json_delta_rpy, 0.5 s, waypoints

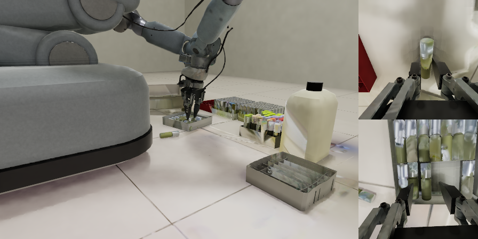R 301 -29 47, -4 16 -99, 97 25 0, 44. L 424 171 17, -1 17 -99, -100 -2 1, 19. Camera -275 -802 310, 53 80 -28, 83 -55 0

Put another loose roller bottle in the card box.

{"right": {"position": {"x": -17.0, "y": -6.0, "z": 27.3}, "rotation": {"roll": -1.3, "pitch": -2.1, "yaw": 10.6}, "grip": 0.50}, "left": {"position": {"x": 1.9, "y": 0.2, "z": 28.1}, "rotation": {"roll": -3.8, "pitch": -2.0, "yaw": -2.4}, "grip": 0.08}}
